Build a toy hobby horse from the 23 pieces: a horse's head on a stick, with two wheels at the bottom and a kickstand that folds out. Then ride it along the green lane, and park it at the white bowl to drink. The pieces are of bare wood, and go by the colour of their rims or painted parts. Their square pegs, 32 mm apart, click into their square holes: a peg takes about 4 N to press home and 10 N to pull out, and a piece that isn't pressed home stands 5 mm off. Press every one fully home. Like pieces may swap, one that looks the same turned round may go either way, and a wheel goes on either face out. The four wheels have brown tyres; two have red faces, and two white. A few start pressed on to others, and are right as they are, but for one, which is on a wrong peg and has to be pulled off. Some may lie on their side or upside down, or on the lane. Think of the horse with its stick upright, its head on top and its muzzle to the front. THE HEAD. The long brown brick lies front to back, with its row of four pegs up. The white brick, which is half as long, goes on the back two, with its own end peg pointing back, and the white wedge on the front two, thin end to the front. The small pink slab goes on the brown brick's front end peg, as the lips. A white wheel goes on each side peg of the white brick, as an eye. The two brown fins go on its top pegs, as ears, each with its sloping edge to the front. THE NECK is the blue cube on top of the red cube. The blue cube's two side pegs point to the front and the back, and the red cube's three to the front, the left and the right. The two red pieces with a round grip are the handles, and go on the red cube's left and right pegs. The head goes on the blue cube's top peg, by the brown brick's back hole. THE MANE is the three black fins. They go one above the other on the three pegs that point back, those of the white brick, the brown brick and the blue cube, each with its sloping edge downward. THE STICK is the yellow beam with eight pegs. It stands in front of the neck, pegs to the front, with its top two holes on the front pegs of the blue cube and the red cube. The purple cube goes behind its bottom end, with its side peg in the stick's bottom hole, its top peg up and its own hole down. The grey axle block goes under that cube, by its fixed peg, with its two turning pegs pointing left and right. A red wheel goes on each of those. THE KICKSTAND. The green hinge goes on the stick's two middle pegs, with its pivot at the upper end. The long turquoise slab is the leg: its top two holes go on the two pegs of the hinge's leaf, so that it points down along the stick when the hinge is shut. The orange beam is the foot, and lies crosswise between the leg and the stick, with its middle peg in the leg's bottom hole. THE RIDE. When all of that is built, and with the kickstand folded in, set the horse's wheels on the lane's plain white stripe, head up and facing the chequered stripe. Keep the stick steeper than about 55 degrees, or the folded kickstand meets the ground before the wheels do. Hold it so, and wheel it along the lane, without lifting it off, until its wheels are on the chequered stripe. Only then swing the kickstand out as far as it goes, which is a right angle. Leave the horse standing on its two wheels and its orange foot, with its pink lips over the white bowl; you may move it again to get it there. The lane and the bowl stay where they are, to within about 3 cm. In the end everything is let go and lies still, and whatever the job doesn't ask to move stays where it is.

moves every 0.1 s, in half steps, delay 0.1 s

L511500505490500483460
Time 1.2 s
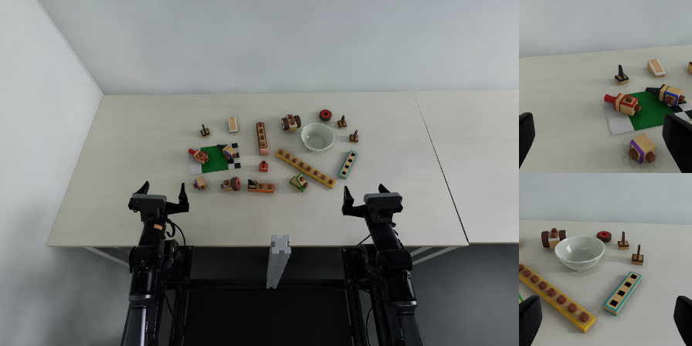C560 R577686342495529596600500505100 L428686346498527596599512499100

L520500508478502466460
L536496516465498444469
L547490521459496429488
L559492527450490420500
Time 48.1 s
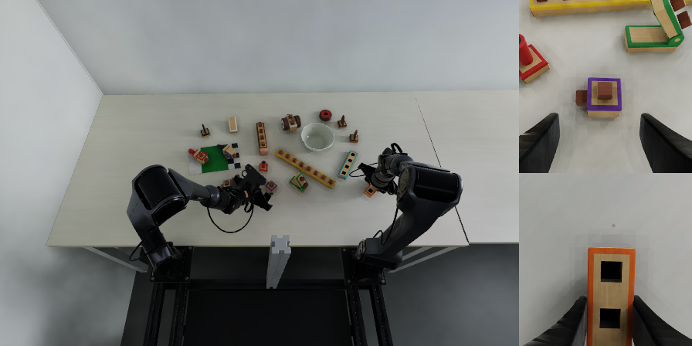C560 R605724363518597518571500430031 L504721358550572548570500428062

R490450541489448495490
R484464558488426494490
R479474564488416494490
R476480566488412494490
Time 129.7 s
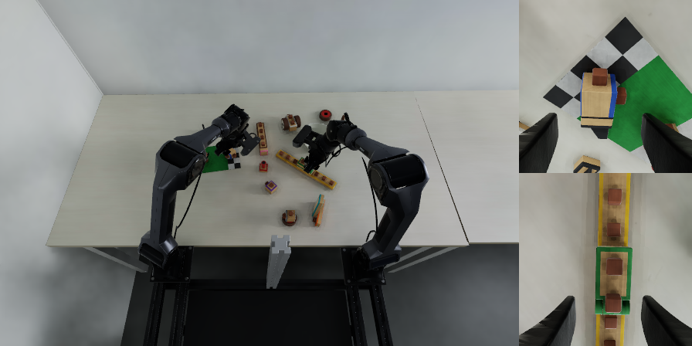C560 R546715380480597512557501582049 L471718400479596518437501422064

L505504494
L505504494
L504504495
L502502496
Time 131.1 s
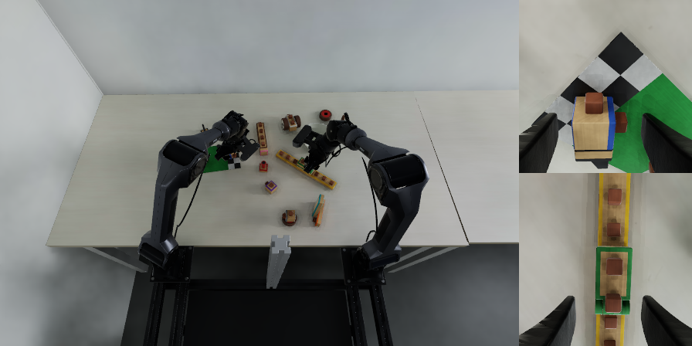C560 R546715380480597512557501582049 L471728399482597515434499425064

L487526509
L487514506
L489508505
L489504505
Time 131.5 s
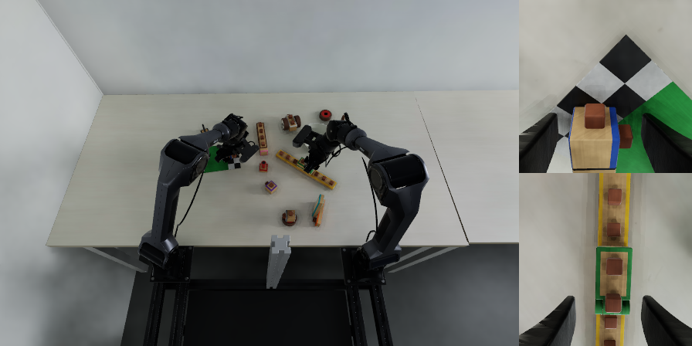C560 R546715380480597512557501582049 L471730400482597515434500425064

L489504505
L489504505
L489504505
L491504504
L494502502
hold
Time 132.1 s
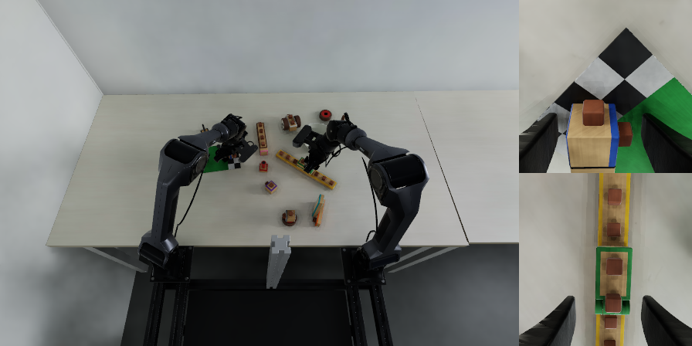C560 R546715380480597512557501582049 L469731400482597516434500425064

hold
hold
L500500500500498500460
L500500500500498500460
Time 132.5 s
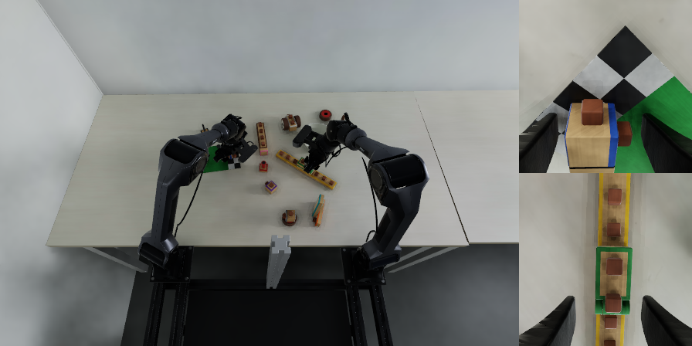C560 R546715380480597512557501582049 L469731400482597516434500425050

L500500500500498500460
L500500500500500500460
L500500500500500500460
L500500500500500500460
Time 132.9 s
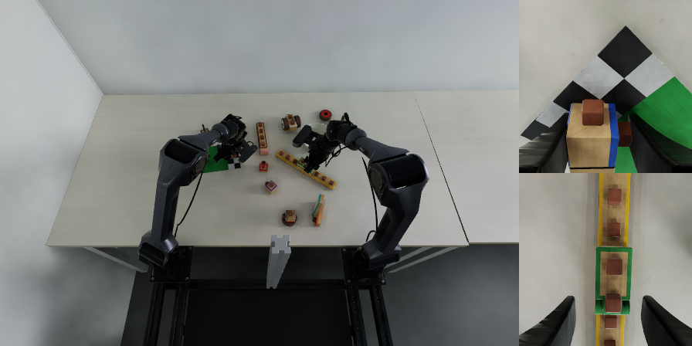C560 R546715380480597512557501582049 L469731400482597516434500425042

L500486500
L501472502
L499444498
L499418496502496499490
L485414469503470493490
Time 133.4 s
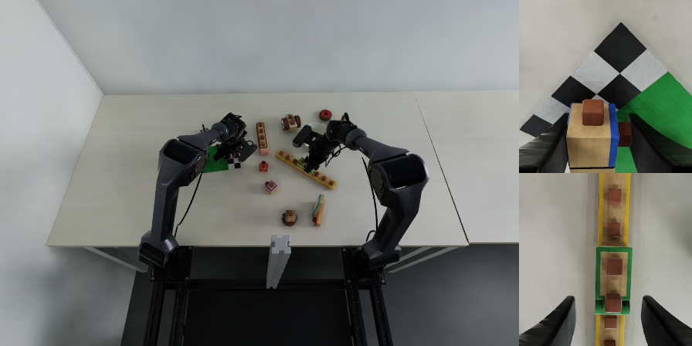C560 R546715380480597512557501582049 L468726400480597515435499424042

L472424444504446488490
L460456416502422486490
L452484402499412488490
L450504395497408492490
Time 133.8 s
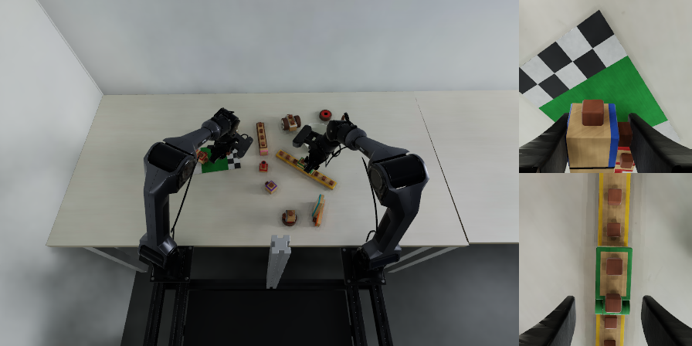C560 R546715380480597512557501582049 L462717389480597511465503406042

L452514394497408495490
L459532404494416499490
L464548415494426502490
L479552446496450501490
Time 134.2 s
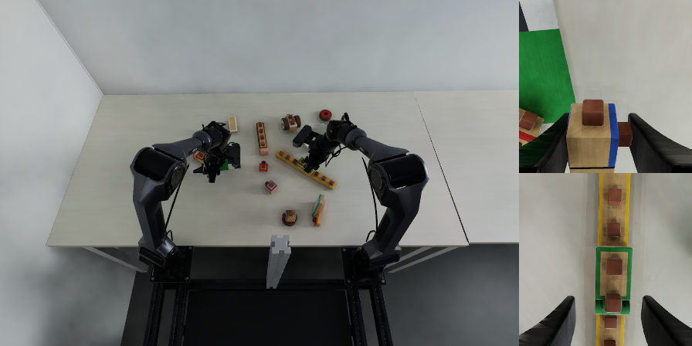C560 R546715380480597512557501582049 L454721373476597498507500400042

L492548471500472500490
L501536492500488497490
L505528497500494497490
L504520499
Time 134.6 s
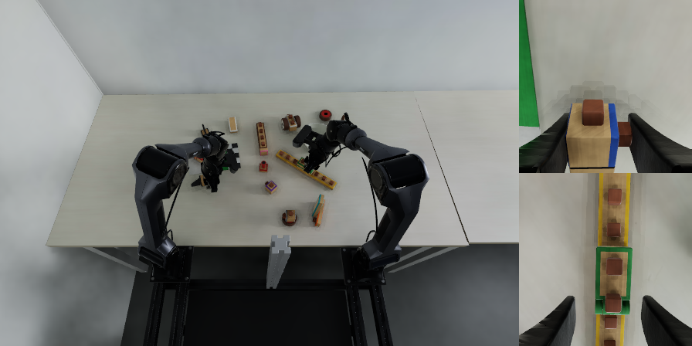C560 R546715380480597512557501582049 L452729368476597493523499403042

L503516498
L502512499
L502510499
L500506497
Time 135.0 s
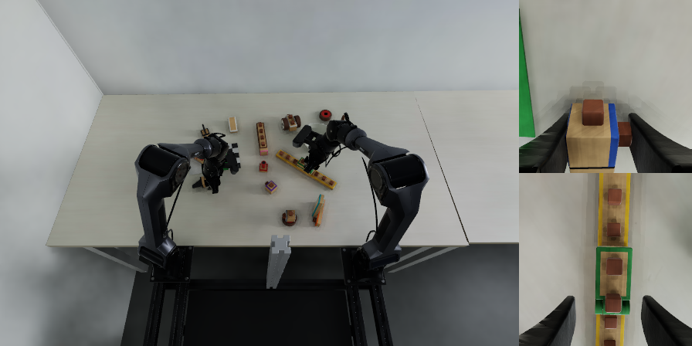C560 R546715380480597512557501582049 L453731368476597493524499403042

L500504497
L500502497
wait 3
L502502499500500500522
L502502499500500500522
